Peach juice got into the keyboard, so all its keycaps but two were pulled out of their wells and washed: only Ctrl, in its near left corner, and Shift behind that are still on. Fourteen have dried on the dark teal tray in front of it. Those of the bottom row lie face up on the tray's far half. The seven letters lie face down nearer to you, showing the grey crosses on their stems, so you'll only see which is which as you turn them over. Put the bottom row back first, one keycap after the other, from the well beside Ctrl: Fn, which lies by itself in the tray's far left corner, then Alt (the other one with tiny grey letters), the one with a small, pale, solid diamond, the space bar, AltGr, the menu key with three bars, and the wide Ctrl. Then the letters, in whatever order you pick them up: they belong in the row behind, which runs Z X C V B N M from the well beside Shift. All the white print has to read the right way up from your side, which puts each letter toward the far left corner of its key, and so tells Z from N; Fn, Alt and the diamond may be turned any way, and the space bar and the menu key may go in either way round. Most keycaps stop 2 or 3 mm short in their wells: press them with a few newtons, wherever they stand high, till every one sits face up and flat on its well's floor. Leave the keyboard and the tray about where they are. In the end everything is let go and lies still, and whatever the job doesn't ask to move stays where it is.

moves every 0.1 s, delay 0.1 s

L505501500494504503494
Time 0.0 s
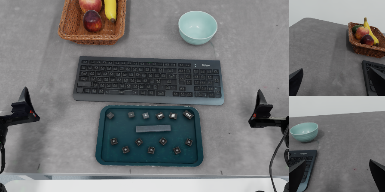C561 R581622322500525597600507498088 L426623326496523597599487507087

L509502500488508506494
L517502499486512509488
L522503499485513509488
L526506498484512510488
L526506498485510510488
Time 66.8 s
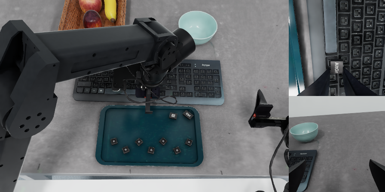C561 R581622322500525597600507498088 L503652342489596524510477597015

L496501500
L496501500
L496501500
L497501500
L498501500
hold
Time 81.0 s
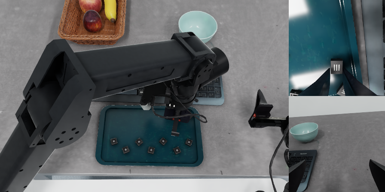C561 R581622322500525597600507498088 L525655321501600499529501596014

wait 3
L499492502501499500500
L497485504502498501500
L488478515506496502500
L480475525509494504500
L475482532510492504500
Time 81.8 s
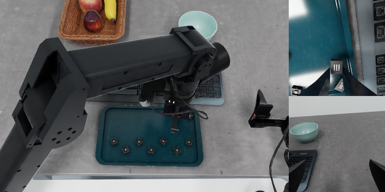C561 R581622322500525597600507498088 L522649325499600504526496596014

L474491531508493504500
L478496527507495503500
L486497518505497502500
L490500514505497502500
L491503513505497502500
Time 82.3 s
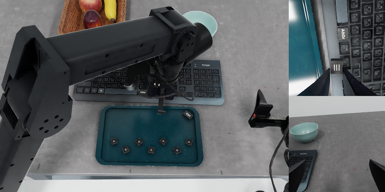C561 R581622322500525597600507498088 L513647336494599513518489598014

L491504513505497502500
L491502513505497501500
L493502511505497501500
L495500508504498501500
L497501505504497501500
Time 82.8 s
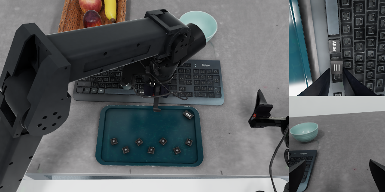C561 R581622322500525597600507498088 L510650341491598517516484597014

L498503504505496502500
L499504504506495502500
L499506503507495502500
L499505502504497502500
L499501502503498501500
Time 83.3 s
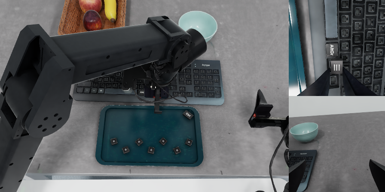C561 R581622322500525597600507498088 L509652342488597523511478597014

L499499502
L499499502
L499498502
L499498502
L499498501
